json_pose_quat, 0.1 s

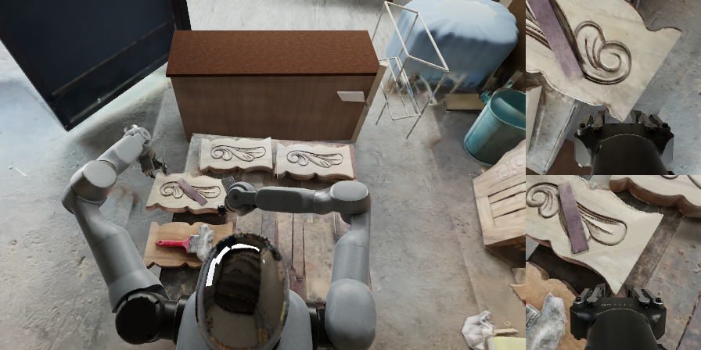R 481 136 37, 26 27 -93, 51 -86 -11, 35. L 636 438 42, 16 -3 -99, -45 89 -9, 44. Camera -118 -22 1235, 55 1 -83, 6 -100 3
{"right": {"position": [0.481, 0.136, 0.037], "rotation": [0.099, -0.949, -0.250, -0.162], "gripper": 0.035}, "left": {"position": [0.636, 0.438, 0.042], "rotation": [0.074, -0.234, 0.969, -0.031], "gripper": 0.044}}

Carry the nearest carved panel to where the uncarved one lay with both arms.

{"right": {"position": [0.486, 0.145, 0.049], "rotation": [0.108, -0.947, -0.248, -0.172], "gripper": 0.000}, "left": {"position": [0.636, 0.424, 0.044], "rotation": [0.071, -0.230, 0.970, -0.044], "gripper": 0.000}}
